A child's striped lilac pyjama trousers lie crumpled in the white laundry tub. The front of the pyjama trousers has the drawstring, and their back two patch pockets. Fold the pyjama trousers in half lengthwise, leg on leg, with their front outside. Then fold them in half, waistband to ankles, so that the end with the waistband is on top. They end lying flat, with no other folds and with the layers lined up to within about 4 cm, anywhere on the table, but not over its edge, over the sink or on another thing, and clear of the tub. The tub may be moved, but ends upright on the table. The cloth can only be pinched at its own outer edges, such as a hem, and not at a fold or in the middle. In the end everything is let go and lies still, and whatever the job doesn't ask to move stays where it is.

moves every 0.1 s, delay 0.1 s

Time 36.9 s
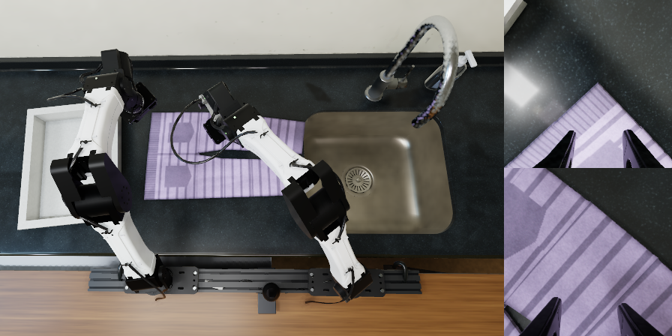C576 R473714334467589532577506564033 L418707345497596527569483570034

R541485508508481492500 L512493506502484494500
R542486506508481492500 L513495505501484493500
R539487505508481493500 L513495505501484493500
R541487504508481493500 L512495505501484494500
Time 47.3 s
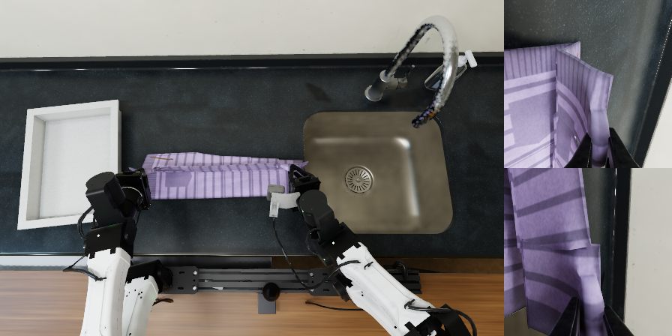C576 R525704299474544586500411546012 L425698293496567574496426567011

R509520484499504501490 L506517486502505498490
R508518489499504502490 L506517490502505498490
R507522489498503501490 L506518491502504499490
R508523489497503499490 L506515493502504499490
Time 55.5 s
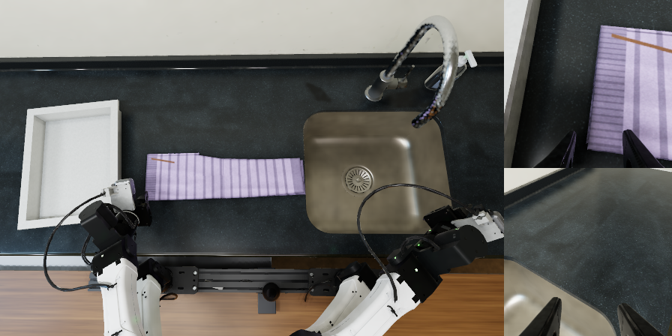C576 R620680269580539545550499413033 L416713281499570571600497504034

R503487501 L503500501
R503487501 L502499501
R502489501 L502499501
R501494500
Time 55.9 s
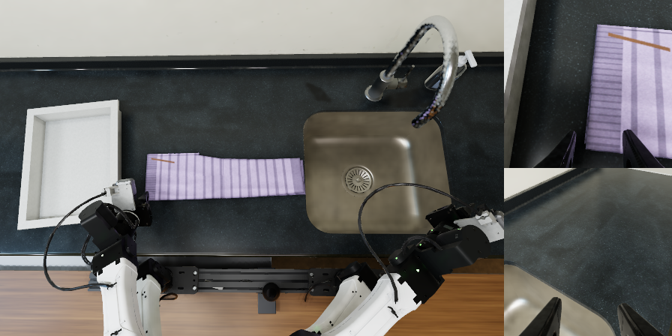C576 R621676270581537546550500413033 L416713282500570571600497503034

hold
hold
hold
hold
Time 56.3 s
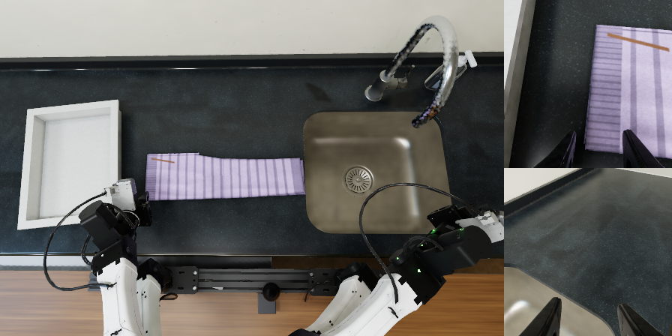C576 R621676270580537546550500413033 L416713282501570571600497502034

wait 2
L498509506500500504500
L498517511500500508500
L499526508497500508500
L497527501494497507500
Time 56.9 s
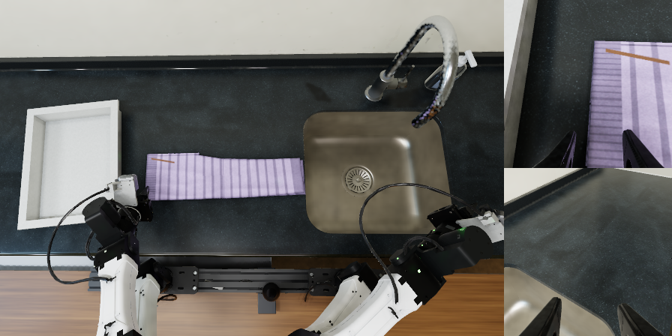C576 R621676270580537546550500413033 L416715286499568574600503498034

L495522500495496506500
L494516502497496505500
L495515500497496503500
L496514499497496502500
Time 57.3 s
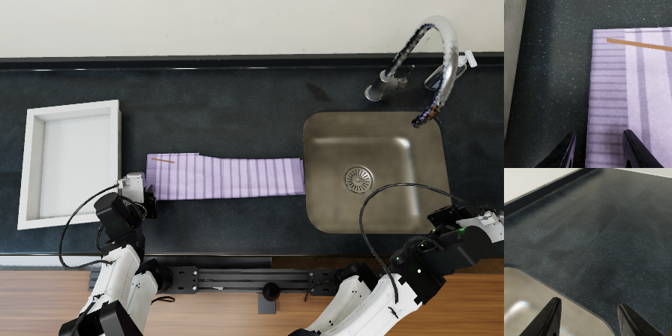C576 R621676270580537546550500413033 L416720288496569572600508498034

L497510498498496502500
L497510499498497501500
L497509500498497501500
L497511501498497500500
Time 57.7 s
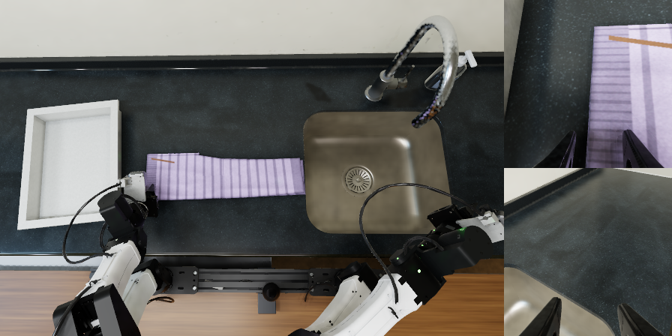C576 R621676270580537546550500413033 L415723289494570572600509499034

L497508500498497500500
L498507498498497500500
L498506496497497500500
L498506496497497500500
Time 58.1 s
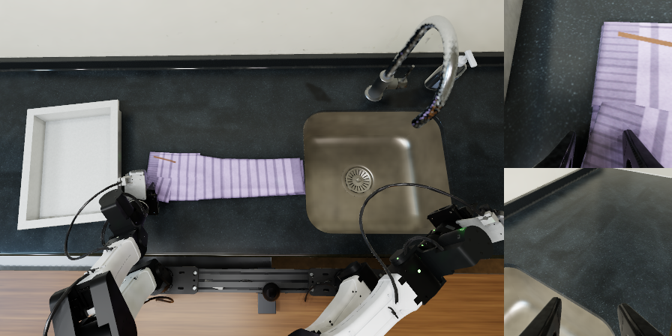C576 R621676270580537546550500413033 L415723291494569572600509499034

L498506495497497500500
L498506495497497500500
L498505496497498501500
L498505496497498501500
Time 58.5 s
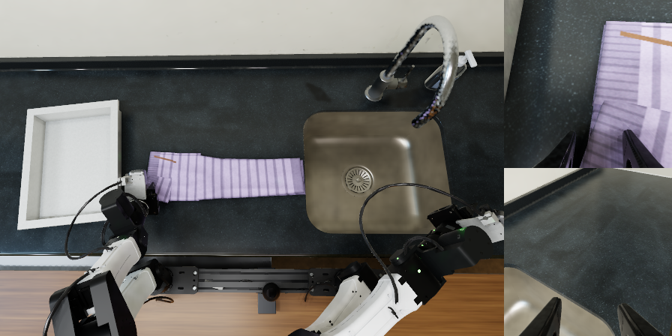C576 R621676270580537546550500413033 L415723291494569572600509500034

L498505496497499501500
L498505496
L498505496
L498505496
L498505496
L498505496
L498505496498499501467
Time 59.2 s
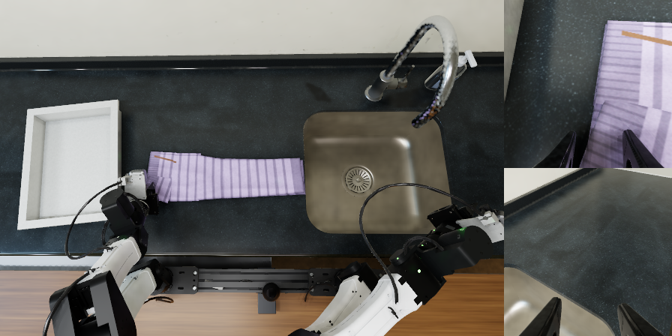C576 R621676270580537546550500413033 L415723291493569572600509500034

L498505496498499501467
L498505495497499500488
L500504496498499500489
L500503497499500500489
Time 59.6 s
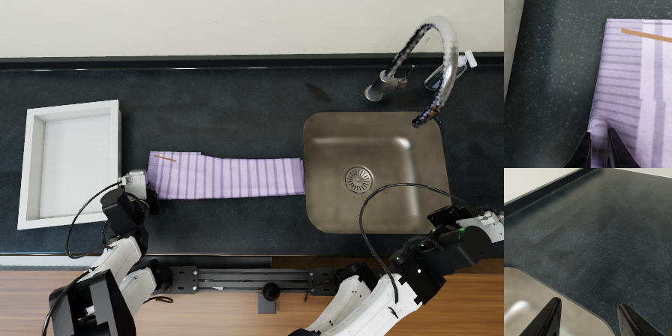C576 R621676270580537546550500413033 L415723291493569572600510501013

L499502497
L500503496
L500503497
L500502498
L500502497
L500503497
L500502498
L500502498
L501503497
L500502498
L501503497
L500502498
L500502498
L502480498
L503457498
L503434504503500501490
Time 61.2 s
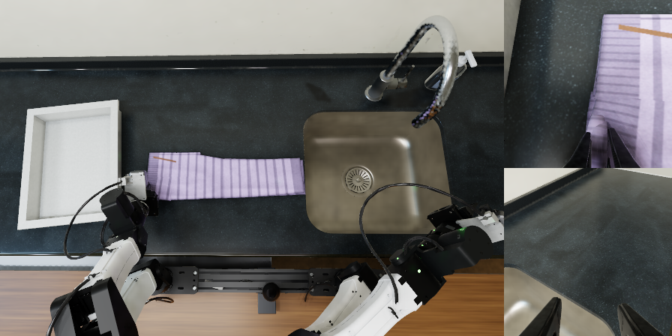C576 R621676270580537546550500413033 L417723285495576564600507500012

L499416519510500503490
L495423530516500505490
L499421529516501506490
L505421521511501507490
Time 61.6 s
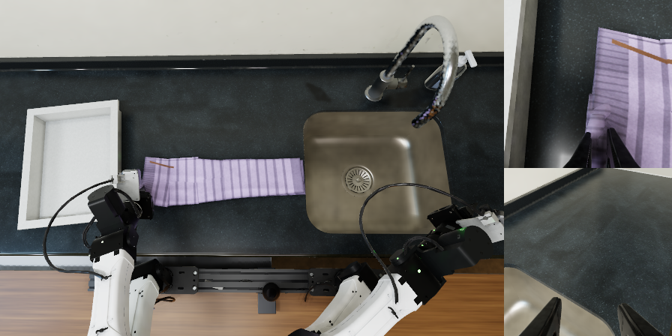C576 R621676270580537546550500413033 L417708284493578562600509500012

L503428523513500506490
L503420525516499509490
L507420518512499510490
L505428518513499508490
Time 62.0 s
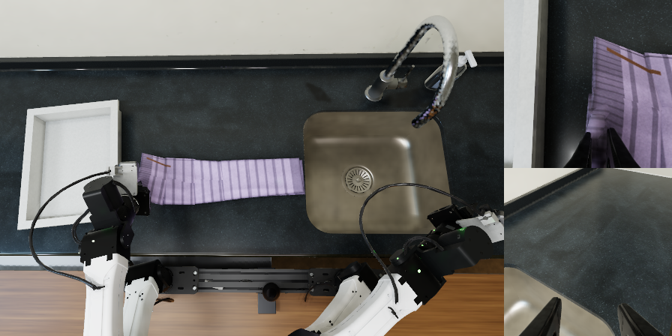C576 R621676270580537546550500413033 L420694286490579561599516496012

L504421520515497509490
L507419515512497509490
L506428516513497507490
L500446515515496504490
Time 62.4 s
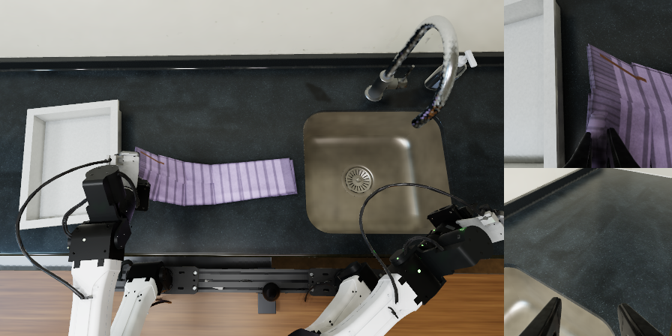C576 R621676270580537546550500413033 L422677289483575563596527495012

L499466509512496501490
L501471508511498499490
L503471509511499498490
L504471509511500498490
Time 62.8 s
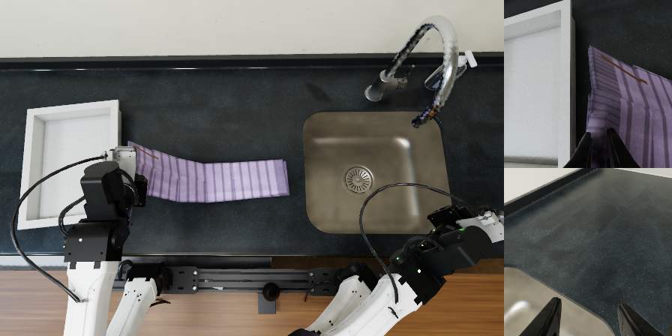C576 R621676270580537546550500413033 L421675289479574564596529498012

L504474508510500498490
L503481506508500499490
L501489503505500499490
L500495502
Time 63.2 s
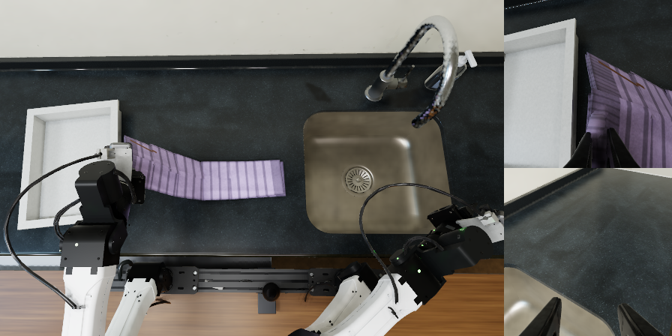C576 R621676270580537546550500413033 L422669291480569570596528501012

L500498501
hold
hold
hold
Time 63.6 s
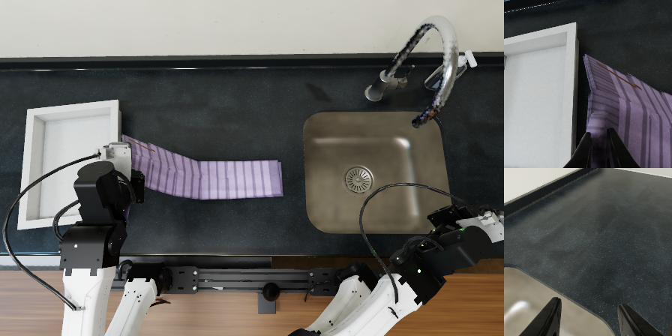C576 R621676270580537546550500413033 L422669291480568570596528501012

L515496500500500501490
L530493499500500502490
L537492498499498504490
L522496497499493504490
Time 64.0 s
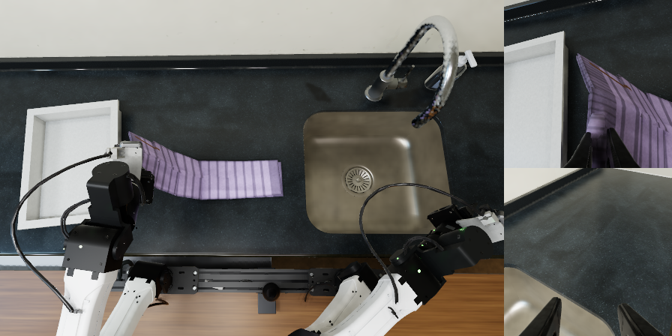C576 R621676270580537546550500413033 L433666291484568572596528494012

L518495498500490504490
L522495498500490505490
L529491499501492505490
L520492500503491504490
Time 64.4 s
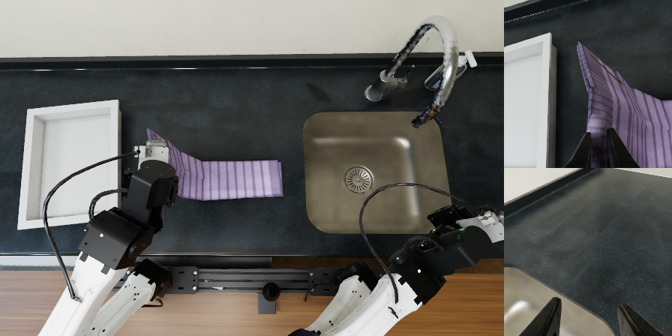C576 R621676270580537546550500413033 L442665290481569570595532494012

L520493500504491504490
L525495500503492506490
L533495501502493506490
L523496502503493505490
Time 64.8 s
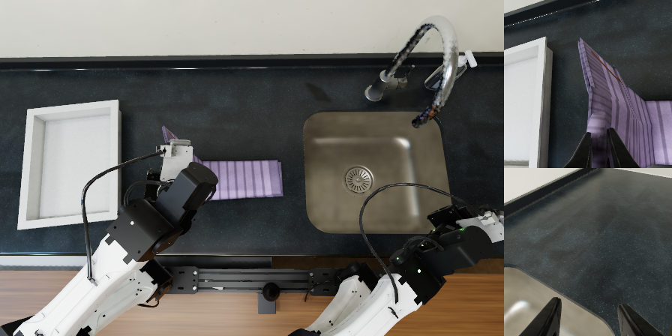C576 R621676270580537546550500413033 L455662290476568569593537496012

L523499503504493505490
L527501502504494507490
L535505503503496509490
L526505503503496507490
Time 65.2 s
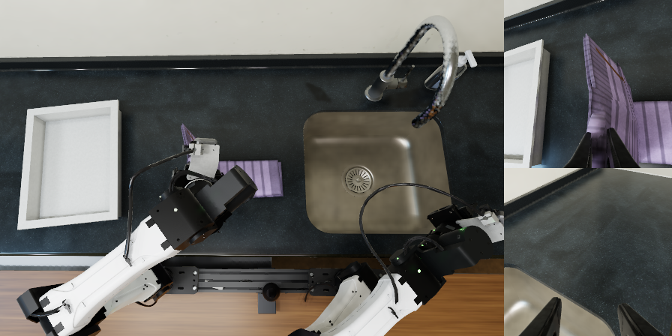C576 R621676270580537546550500413033 L465662290471567568591541499012

L525508504504496507490
L527510504504497508490
L533516503503498509490
L524513503503498508490
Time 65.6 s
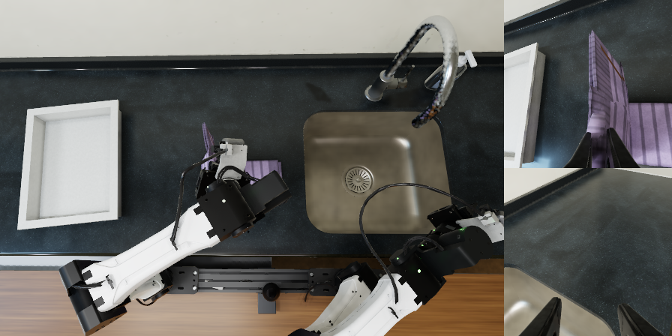C576 R621676270580537546550500413033 L478666291466564569589547500012

L522515502503498507490
L524518503503498507490
L530525503502499508490
L522522502502499508490
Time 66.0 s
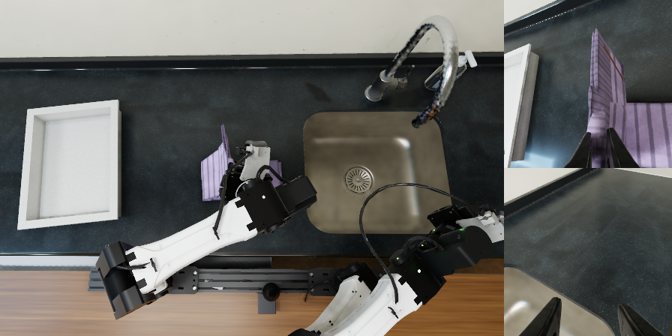C576 R621676270580537546550500413033 L488672291463563568587550502012

L520523501502500508490
L521524502503500507490
L525530502502500508490
L518526501502500508490
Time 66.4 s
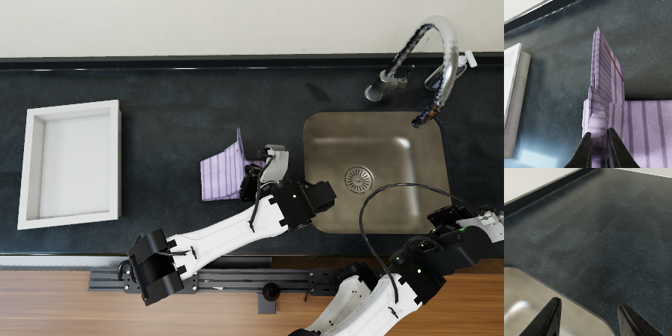C576 R621676270580537546550500413033 L496680292460561568585553502012

L517527501502500508490
L518528502502500507490
L522534502502501508490
L514529500501501508490
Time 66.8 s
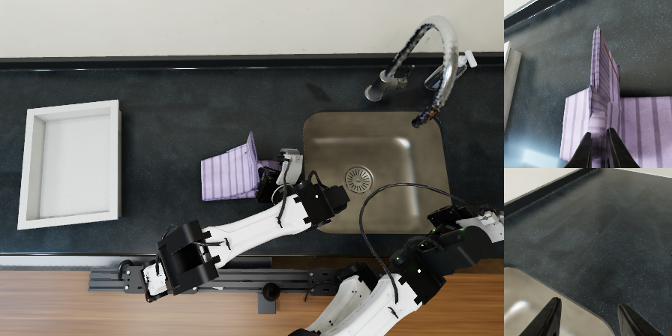C576 R621676270580537546550500413033 L504689292458560568583555503012

L513528500501501508490
L513526501502501507490
L513528501502501507490
L508525500501501508490
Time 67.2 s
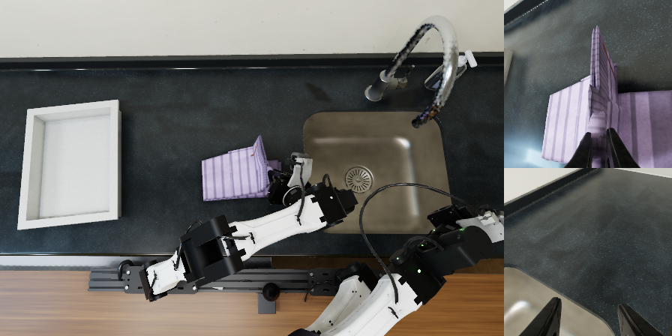C576 R621676270580537546550500413033 L509697292456559568582558503012

L505521500501501507490
L503517500501501507490
L502517499501502507490
L502516499501502508490
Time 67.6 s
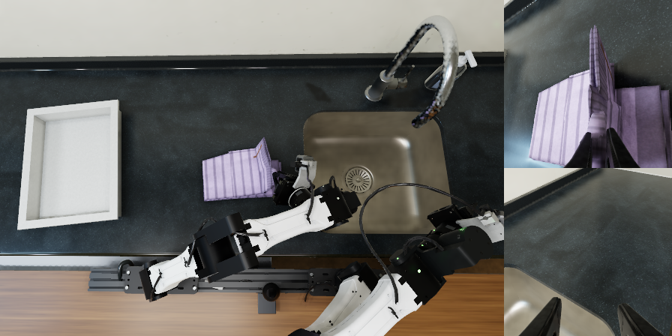C576 R621676270580537546550500413033 L512702293455558568581559503012

L501515499501502508490
L501515499501502507490
L500514499501501507490
L500515498501501507490
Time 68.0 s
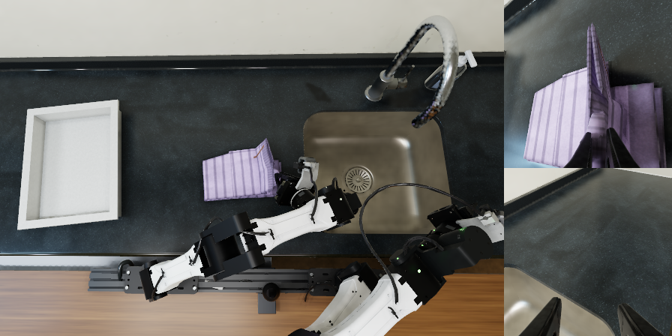C576 R621676270580537546550500413033 L513704293454557568580560503012

L499514498501501507490
L498512498500501506490
L497510498500501505490
L497510498500501505490
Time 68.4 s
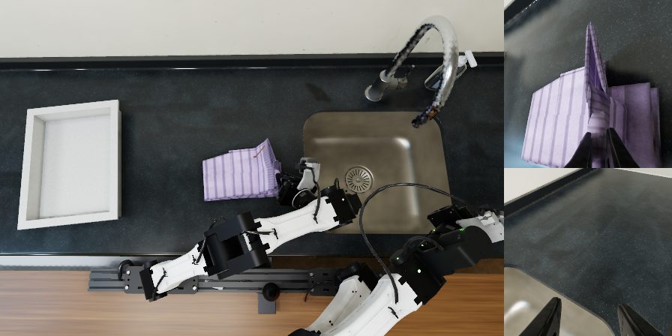C576 R621676270580537546550500413033 L514705293454556569579561504012

L497510497500501505490
L497510497500501505490
L497509497500501505490
L496507498500500504490
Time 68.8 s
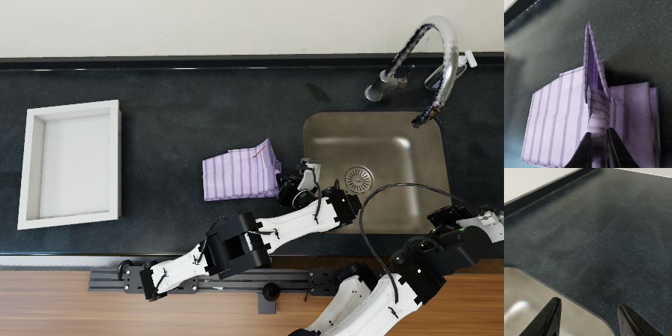C576 R621676270580537546550500413033 L514706293453554570578563503012

L497507498
L497506498
L498506498
L498505498
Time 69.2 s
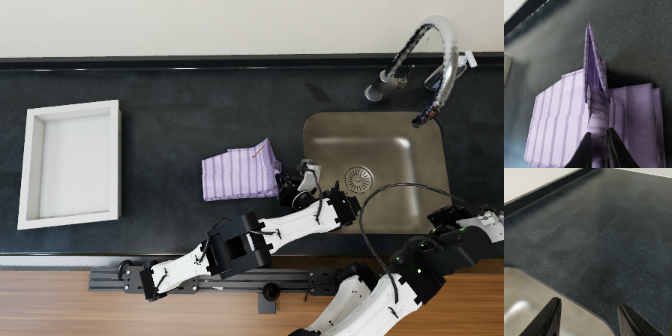C576 R621676270580537546550500413033 L513706293452552571576565504012

L498505497
L498505497
L498505498
L498504498
L499504498
L499504498
L499504498
L499504498
L499503498
L499503498
L499503498
L499503499
L499503499
L499503499
L499503498498500500524
L499503499498500500524
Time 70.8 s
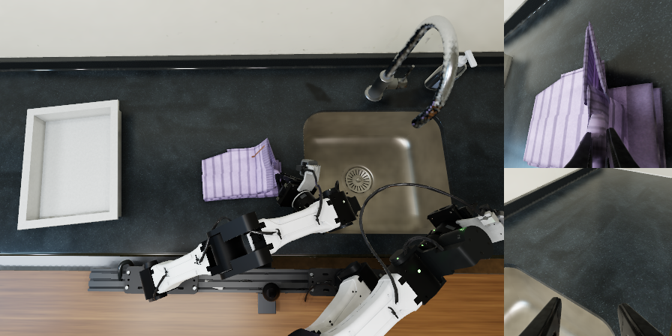C576 R621676270580537546550500413033 L513707293452552570576565504017

L499502499498500501516
L501497501
L502497501
L502497501
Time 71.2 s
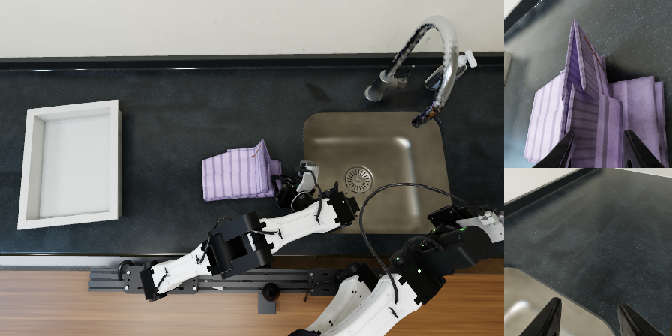C576 R621676270580537546550500413033 L512708292451553569576565503034

L502497501
L502497501
L502497501
L502497501
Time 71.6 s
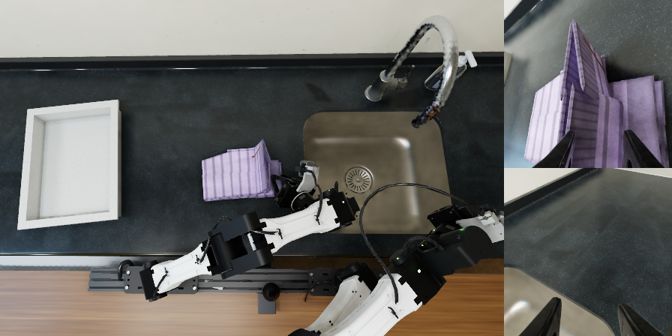C576 R621676270580537546550500413033 L512708292451553569575566503034

L502497501
L501497501
L501497502
L501497501
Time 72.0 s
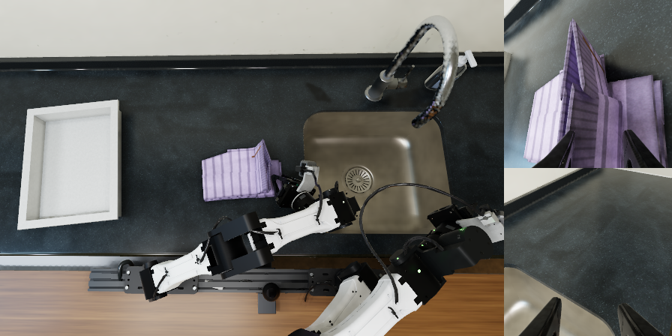C576 R621676270580537546550500413033 L513708292451554569576565503034

L501498501
L500498502
L500498502
L500496503503501500500
L500494504503502501500
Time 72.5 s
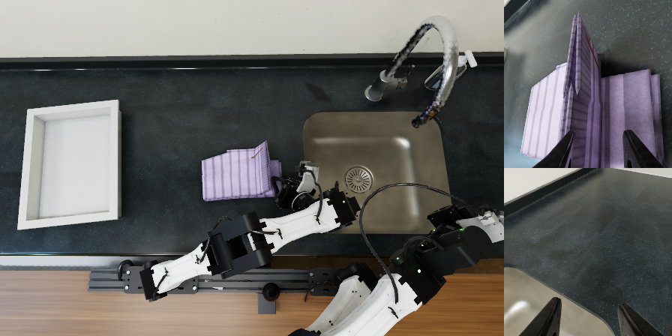C576 R621676270580537546550500413033 L513709291451556567577564502034

L500494504503502501500
L500494504503501501500
L499495503503501501500
L499496502
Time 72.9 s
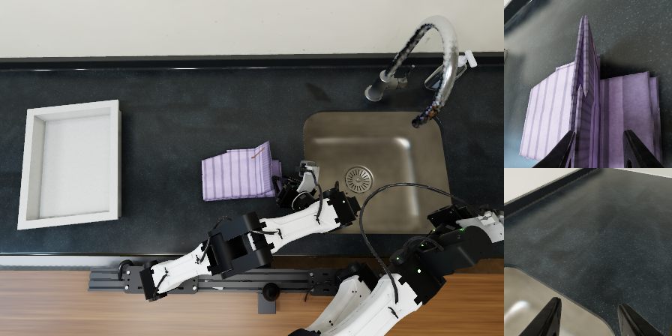C576 R621676270580537546550500413033 L513709292452555568576564502034

L499496501
L499498501
L499498500
hold
